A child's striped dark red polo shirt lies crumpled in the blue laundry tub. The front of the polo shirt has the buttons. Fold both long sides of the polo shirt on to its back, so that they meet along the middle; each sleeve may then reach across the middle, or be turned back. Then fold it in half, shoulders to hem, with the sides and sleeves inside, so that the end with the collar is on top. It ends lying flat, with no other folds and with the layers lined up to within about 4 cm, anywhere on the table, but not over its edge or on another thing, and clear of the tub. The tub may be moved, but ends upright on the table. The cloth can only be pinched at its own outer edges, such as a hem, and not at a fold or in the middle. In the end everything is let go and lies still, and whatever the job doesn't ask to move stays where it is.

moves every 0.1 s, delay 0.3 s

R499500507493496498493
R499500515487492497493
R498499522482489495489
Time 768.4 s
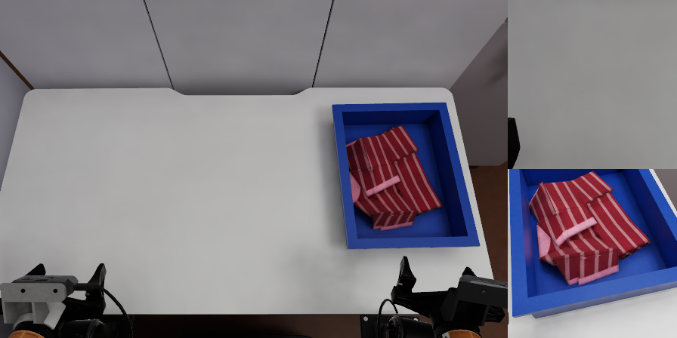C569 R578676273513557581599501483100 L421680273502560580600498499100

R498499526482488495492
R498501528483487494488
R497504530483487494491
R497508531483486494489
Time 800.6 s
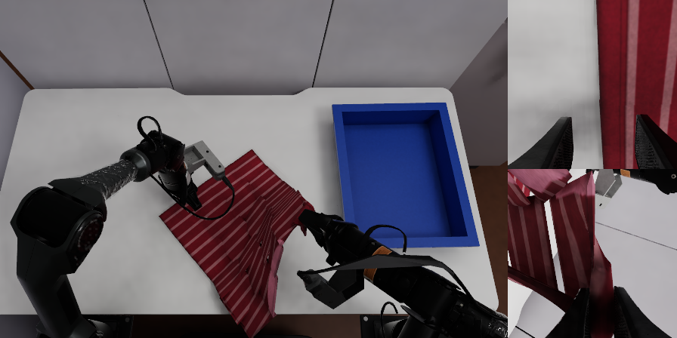C569 R520667292437547561452414516012 L457731324499600499561500421036

L499510497
L499511497
L499510497
L499510497
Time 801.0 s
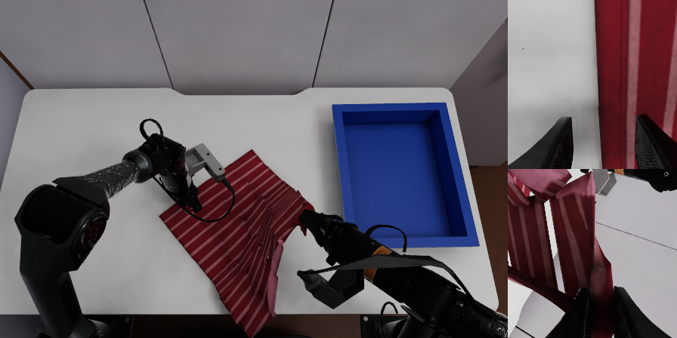C569 R520667292437547561452414516012 L457733324499600499561500421036

L499510497
L499510497
L499510497
L499511497
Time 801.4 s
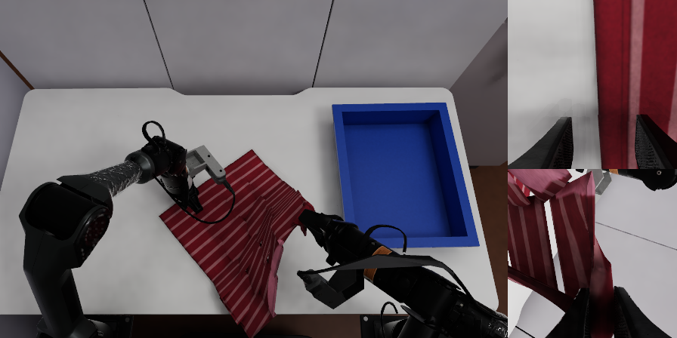C569 R520667292437547561452414516012 L457736324499600499561500421036

L498510497
L498510496
L498510496
L498510497
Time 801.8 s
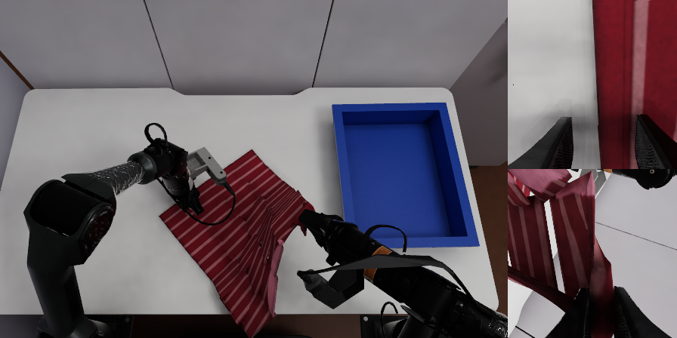C569 R520667292437547561452414516012 L457739324499600499561500421036

L500500500500500500500
hold
hold
hold
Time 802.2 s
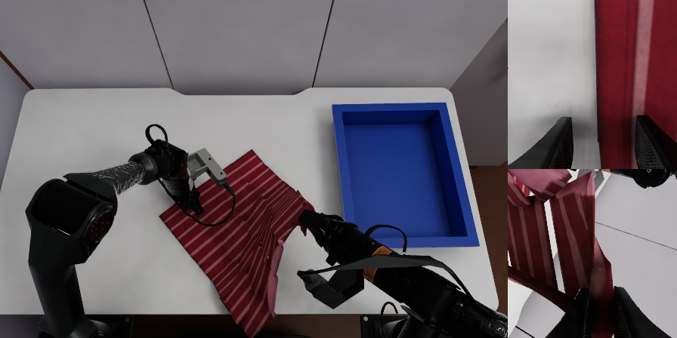C569 R520667292437547561452414516012 L457739324499600499561500420036

L500504499
L500507499
L500507500500500500464
L500506500500500500464
L498506500500499500480
L498506498499499500489
L498506498499499500489
L499506498499499500489
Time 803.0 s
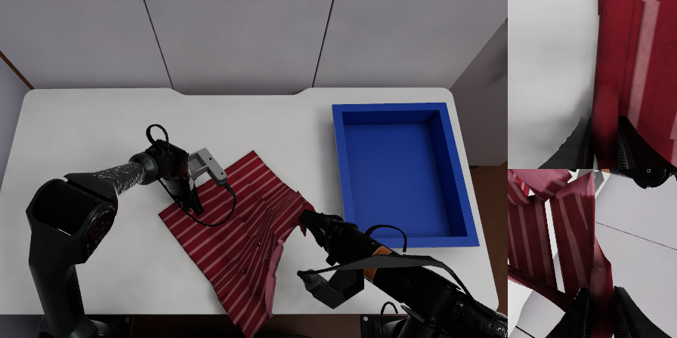C569 R520667292437547561452414516012 L458739324499600500560501420013

L498506498
L498506498
L498506498
L499506498
L499506498
L499506498
L498506498
L498506498
R497507496492502501490 L493504500
R493514491485504502490 L488502503499498500490
R491521488480506501490 L482500505499497500490
R489525489479507499490 L476498508499496500490
R489531491480507494490 L469496510499495501490
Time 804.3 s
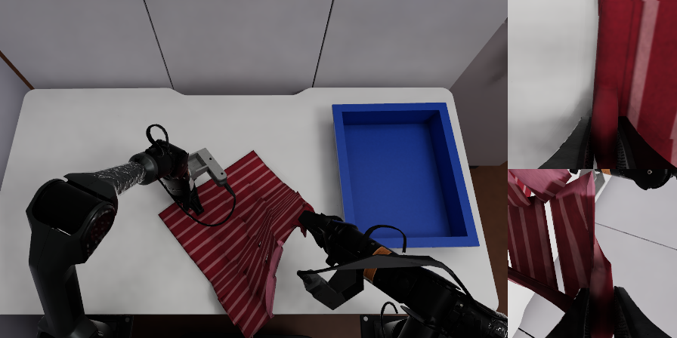C569 R520669290436550559453414522012 L458739324499600500560501420012

R488536493482507491490 L466493511499495501490
R492526496488505493490 L475494508499496500490
R494527499491504491490 L475492508499497500490
R494532500492502488490 L473491510500496500490
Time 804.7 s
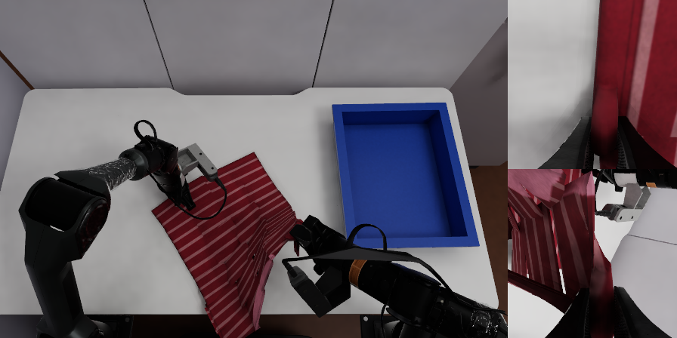C569 R516679286443565550452424545012 L450739328499600500563501422012

R494530500494501488490 L476491509500497500490
R500533503494500489490 L478491509500497499490
R504536507494499490490 L481492509500497499490
R506538508494499492490 L482492508501497499490
